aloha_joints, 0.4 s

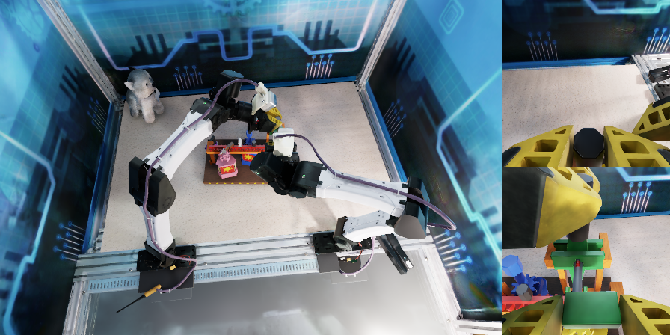R joints 63 73 61 -38 60 44, 263 -105 267, 92 -9 -37, -9 -100 2, 35. L joints -37 110 107 -32 54 28, 319 -103 315, -10 -93 -35, -99 10 2, 17. Camera -185 9 982, 46 -2 -89, -9 -100 -2
[-0.642, 1.920, 1.863, -0.562, 0.934, 0.496, 0.18, 1.103, 1.266, 1.065, -0.657, 1.056, 0.770, 0.38]

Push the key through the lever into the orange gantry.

[-0.642, 1.920, 1.863, -0.562, 0.934, 0.496, 0.16, 1.077, 1.279, 1.063, -0.617, 1.043, 0.741, 0.00]
